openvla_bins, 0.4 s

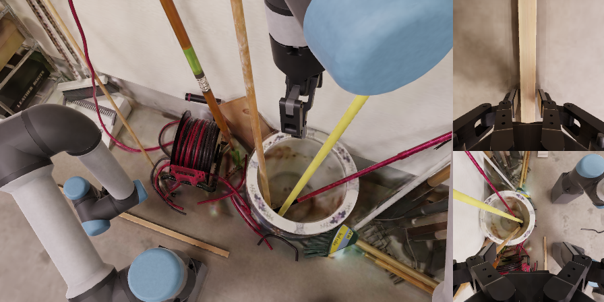R 118 -64 473, 24 47 85, -36 86 -37, 85. L -491 224 1293, -4 38 93, -36 86 -37, 28. Camera 1305, 0 -39 -92

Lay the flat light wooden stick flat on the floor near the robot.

128 128 128 128 128 128 255 128 119 106 128 128 128 254
